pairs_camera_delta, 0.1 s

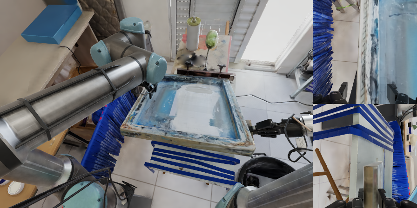R 404 116 688, -78 19 59, -60 -50 -63, 26. L -60 -38 726, 6 69 72, 98 12 -19, 66. Camera 752, -13 -52 -84

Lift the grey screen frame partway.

R: position x=-21 y=-1 z=+6 rotation rx=+0.1 ry=+0.1 rz=-0.1 grip=-26 | L: position x=+0 y=-3 z=-3 grip=+21
